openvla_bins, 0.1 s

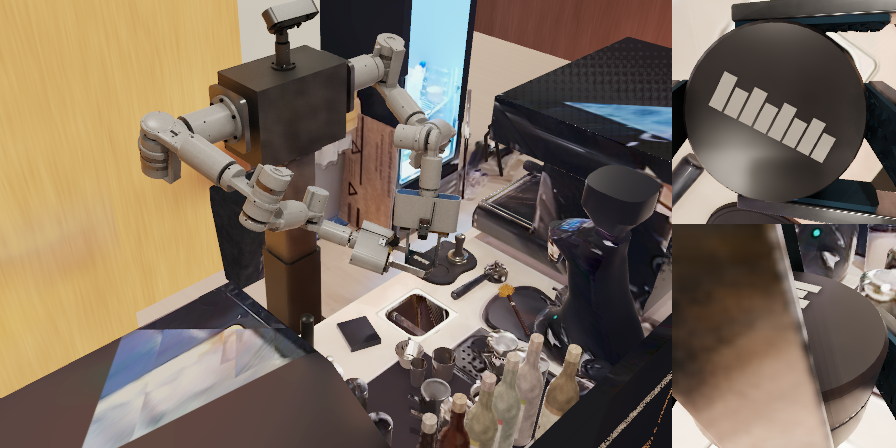R 222 105 1807, 94 34 -3, -23 55 -81, 61. L 221 94 1799, -6 93 36, -97 -13 19, 65. Base. Camera 1282, 0 -83 -56

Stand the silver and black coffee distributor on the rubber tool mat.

128 128 129 128 127 128 54 128 128 128 128 128 128 211 128 128 128
